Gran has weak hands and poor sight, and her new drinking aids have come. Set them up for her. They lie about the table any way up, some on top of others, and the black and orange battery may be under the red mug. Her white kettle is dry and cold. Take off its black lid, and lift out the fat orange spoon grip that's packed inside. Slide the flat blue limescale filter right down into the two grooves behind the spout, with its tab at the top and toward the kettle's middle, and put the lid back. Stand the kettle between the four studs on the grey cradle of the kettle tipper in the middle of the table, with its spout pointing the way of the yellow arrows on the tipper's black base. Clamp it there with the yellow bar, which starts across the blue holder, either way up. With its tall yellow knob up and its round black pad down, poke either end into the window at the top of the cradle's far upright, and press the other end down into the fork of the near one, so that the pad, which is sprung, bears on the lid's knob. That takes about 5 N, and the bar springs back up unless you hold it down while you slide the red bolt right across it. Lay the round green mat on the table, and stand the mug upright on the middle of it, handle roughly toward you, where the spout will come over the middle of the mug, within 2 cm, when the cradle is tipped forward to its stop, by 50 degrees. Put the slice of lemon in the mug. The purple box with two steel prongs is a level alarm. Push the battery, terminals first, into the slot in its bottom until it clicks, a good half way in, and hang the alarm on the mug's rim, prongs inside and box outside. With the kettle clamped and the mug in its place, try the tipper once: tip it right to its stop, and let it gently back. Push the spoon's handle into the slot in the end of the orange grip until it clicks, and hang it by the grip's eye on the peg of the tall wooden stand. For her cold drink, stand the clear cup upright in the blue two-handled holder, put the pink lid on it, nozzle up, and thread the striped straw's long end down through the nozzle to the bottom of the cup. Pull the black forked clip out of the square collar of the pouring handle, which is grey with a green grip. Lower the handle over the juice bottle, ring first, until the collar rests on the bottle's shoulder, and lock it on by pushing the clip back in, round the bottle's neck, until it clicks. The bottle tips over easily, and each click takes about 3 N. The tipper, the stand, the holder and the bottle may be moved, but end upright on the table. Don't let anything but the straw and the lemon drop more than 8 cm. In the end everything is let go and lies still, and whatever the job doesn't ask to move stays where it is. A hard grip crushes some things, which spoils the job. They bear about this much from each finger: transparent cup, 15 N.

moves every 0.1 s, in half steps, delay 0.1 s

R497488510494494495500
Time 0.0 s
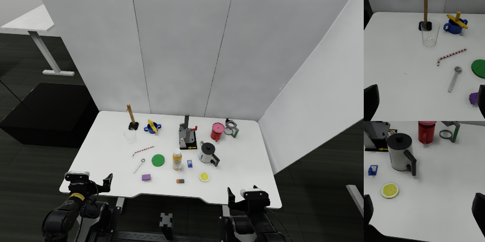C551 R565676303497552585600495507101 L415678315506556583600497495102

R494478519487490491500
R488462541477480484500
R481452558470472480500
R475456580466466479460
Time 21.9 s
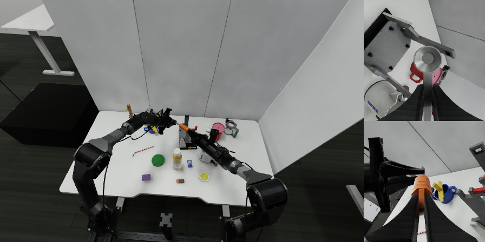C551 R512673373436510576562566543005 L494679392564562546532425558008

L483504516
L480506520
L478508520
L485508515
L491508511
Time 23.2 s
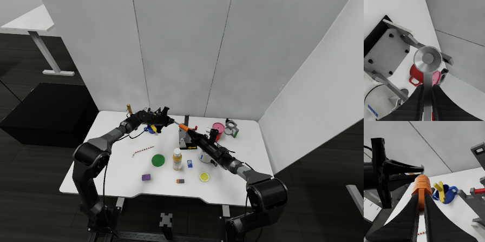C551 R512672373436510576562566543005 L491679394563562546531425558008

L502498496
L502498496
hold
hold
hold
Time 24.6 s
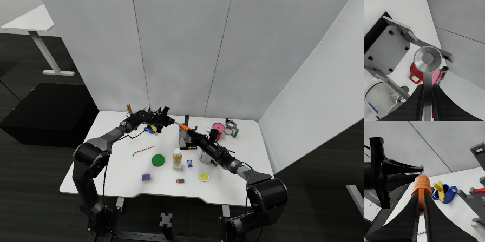C551 R512673373436510576562566543005 L492678393565562545531425558008

L506504497
L509502493
L511502491
L515500489
L517500486
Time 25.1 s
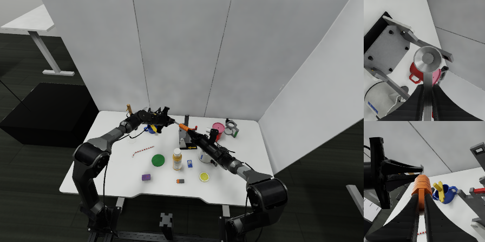C551 R512673373436510576562566543005 L492678393565562545531425558008

L517500486
L515498487
L515500485
L515500485
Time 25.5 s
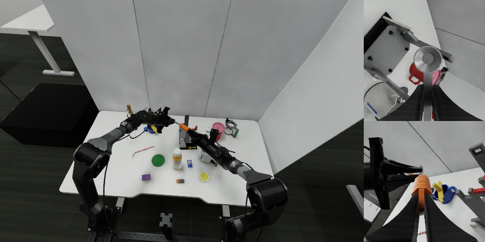C551 R512673373436510576562566543005 L492678394564562546531425559008

L515498487
L515500487
L513500487
L513500487
L511500487
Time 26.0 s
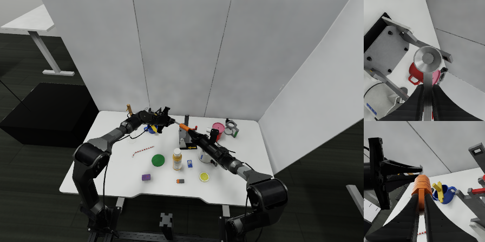C551 R513673373436510576562566543005 L492678394564562546531425558008

L511500487
L509500489
L509500489
L509500491
L507500491
L507500491
L507500491
L507500491
L507500491
L507500491
L507500491
L507500491
L498504500
L491506509
L485508513
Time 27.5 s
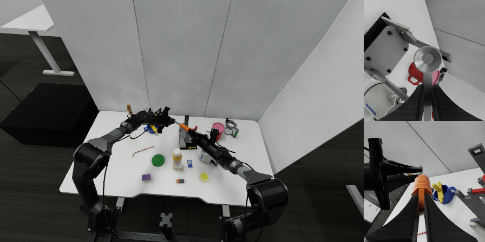C551 R513672373436510577562566543005 L493678394564561547530424558008

L479510518
L481508518
L483508517
L484508519
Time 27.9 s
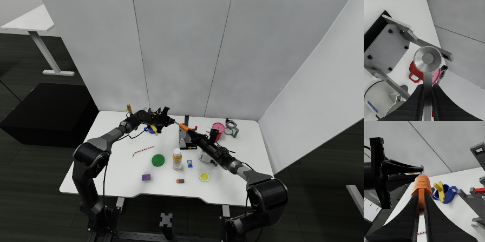C551 R512672373436510576562566543005 L492678393565561545531425558008

L484508519
L491508515
L497510510
L497508510
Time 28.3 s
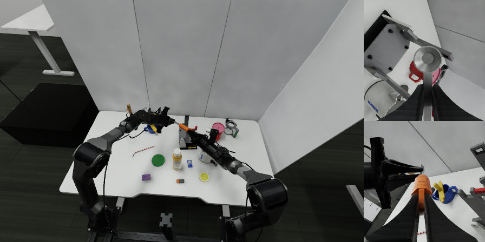C551 R512672373436510576562566543005 L492678393566561544531425558008

L497508510
L497508510
L497508510
L497508510
L495508510
L495506508
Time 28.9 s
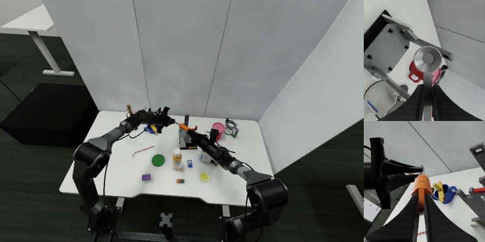C551 R512673373436510576562566543005 L492678393565561544531425558008

L495504508
L497504506
L496504504
L494502505
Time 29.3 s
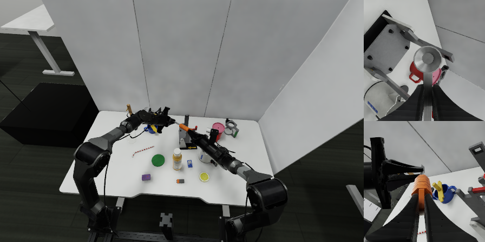C551 R512673373436511576562566543005 L493679394565561544531425559008

L494502505
L496502504
L496502504
L496502504
L496502502
L494500505
L491500507
L493500507
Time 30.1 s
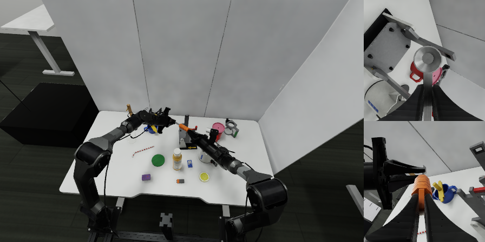C551 R512673373436511576562566543005 L493679393566562544531425559008

L494498503
L496498500
L498498498500496502493
L500496496
L503494494500496504493
L503494492
L505492490
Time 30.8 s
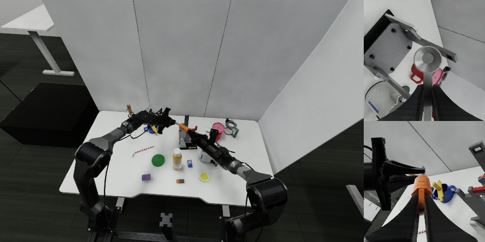C551 R512673373436511576562566543005 L493680393564563544531426560008

L507490489
L507490489
L505492492
L503494494
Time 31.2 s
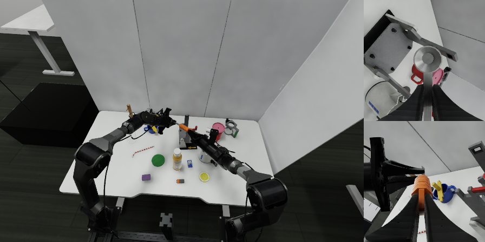C551 R512673373436511576562566543005 L494679392563563545532426560008

L501494494
L501494494
L502494496
L500496498
hold
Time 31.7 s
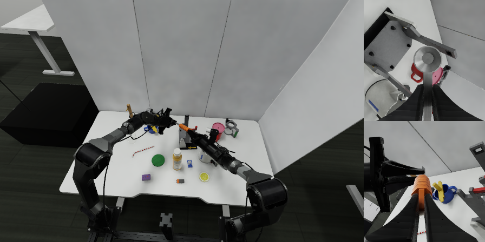C551 R512673373436510576562566543005 L494679392563563545532426559008

hold
L507496491
L517494484
L520492480502500498493
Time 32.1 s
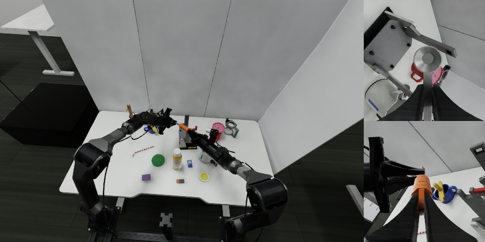C551 R512673373436510576562566543005 L495678391563563545532426559008

L519490482
L515492487504500498493
L519492482
L519492484
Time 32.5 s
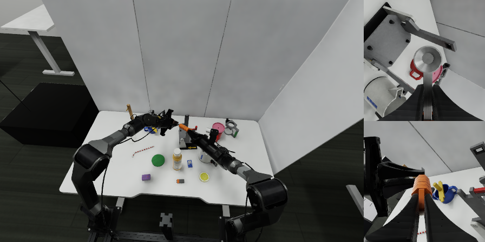C551 R512673373436510576562566543005 L497677389563562546531425558008

L513494489
L511496491
L511496491
L511496491
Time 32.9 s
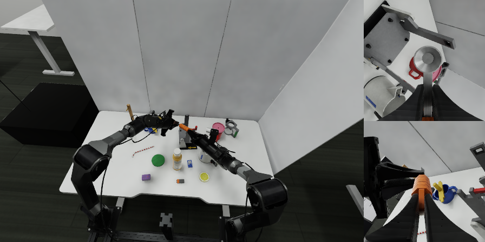C551 R512673373436510576562566543005 L498677388563562547531425558008

L511494491
L511496491
L509496491
L509496491
L509496491
L507496491
L507498491
L507498491
L507498493
L505498494
L506498495
L506498495
L506498495
L506498495
L504498496
L504498496
L506500495
L506498495
L506498495
L500500500
L494502505
L494502505500502500518
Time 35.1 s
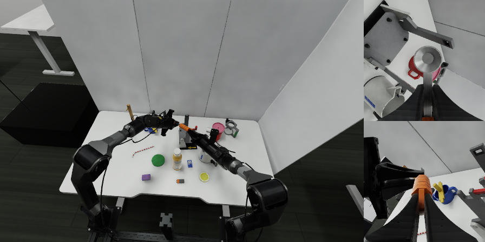C551 R512672373436510576562565543005 L498677389563561548531424558008

L496502504500502500518
R498504502 L494504505498500500512
R502504502 L476502526502492502500
L476504526502492502500
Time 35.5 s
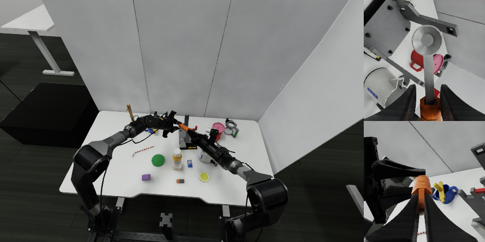C551 R512672373436510576562565543005 L501677385566562543532425558024

L474504526502492502500
L476504526502494502500
L476504524502494502500
L482504520502494502500
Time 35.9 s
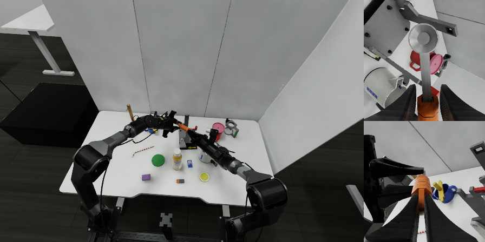C551 R512673373436511576562566543005 L500676386566562544532425558024

L487506513
L495506508
L497504506
L498504504
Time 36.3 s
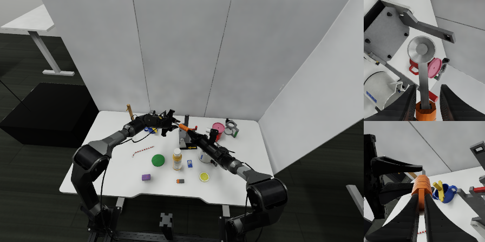C551 R512673373436511576562566543005 L499676387565562545532425558024

L498504502
L498504502
L500504500
L500504500
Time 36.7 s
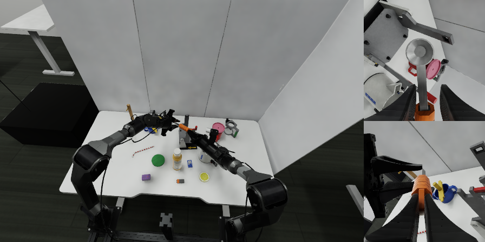C551 R512673373436511576562566543005 L498676388564561546531424557024

L500504500
hold
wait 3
L485488489
L472474478
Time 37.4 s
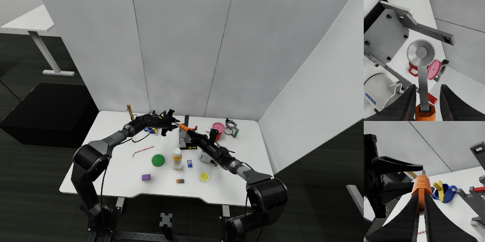C551 R512673373436511576562566543005 L498677388564562546531425558024

R479506514503500486496 L438468479515504515500
R460512526507498469496 L412462486533508529500
R439522535510496451496 L402476508552516548520
R427532538511494441496 L406492528563520561520
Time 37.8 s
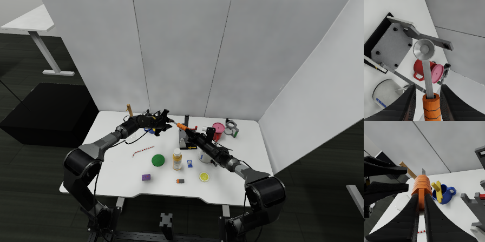C551 R508673375436514575567558547005 L488673386559563551539423550029

R432534530507494445496 L417496539570526566509
R444532521506494453496 L427494540570530568500
R469524511502498472496 L439488535570534570500
R488516505499500486496 L448482531570536570500
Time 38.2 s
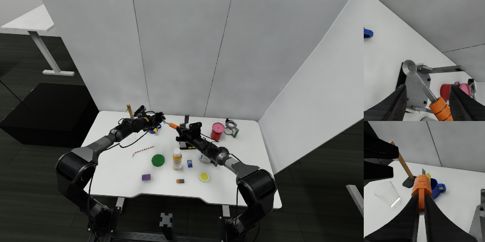C551 R497677380438527573578533553005 L475676392545561565571431515043

R498510502497502494496 L462476523568538570500
R500506502 L470472519566540569500
R500504500 L481472512564544567500
R500504500 L488472505564546567500
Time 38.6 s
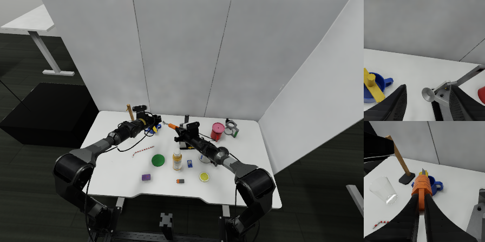C551 R496678380439530573579530553005 L468676396539552576591466477043

R500504500 L499474494562548567500
L507474485562552567500
L516478477560554565500
L521482470560556563500
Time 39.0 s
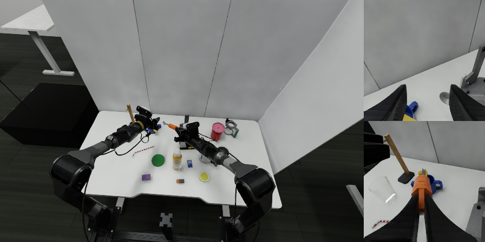C551 R496678380440531573579530553005 L467675396544542580584513447043

L530490457558558561500
L534496449557560559500
L539506438555564557500
L540512432555566555500
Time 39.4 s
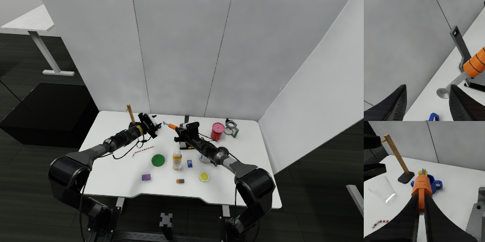C551 R496679380440531573579530553005 L471676390557536574550556434043

L546518434548562548500
L549522440544558540500
L550518472528538526500
L550522500515520513500
